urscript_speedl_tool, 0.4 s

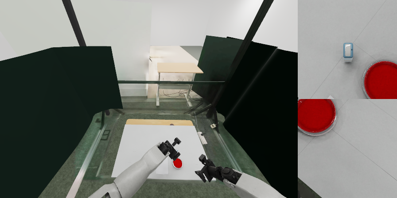R 362 832 260, -34 82 46, 80 -1 61, 88. L 190 820 378, 48 81 33, 57 0 -82, 89. Base. Camera 951, 0 62 79, 100 1 0

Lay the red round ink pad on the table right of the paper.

speedl(in_tool([0.000, 0.000, 0.000, 0.00, 0.00, 0.00]), a=5) # right
rq_move(4) # right
speedl(in_tool([-0.007, -0.001, 0.002, 0.00, -0.02, 0.00]), a=5) # left
rq_move(0) # left
set_base([0.000, 0.000, 0.000])
